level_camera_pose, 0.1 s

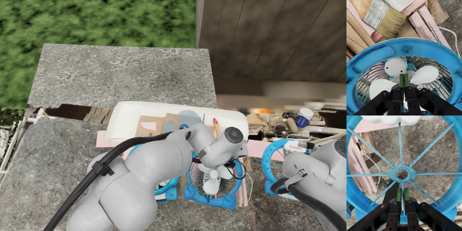R 530 985 241, 0 100 -1, 97 0 -23, 5. L 225 1061 333, 3 100 2, 78 -2 -63, 0. Camera 1209, 0 87 49, 100 0 0
R632746310500600499597500477005 L556765333503600502578498437000

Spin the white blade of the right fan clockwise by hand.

R632746310500600499597500477000 L563768328500600500578500438000
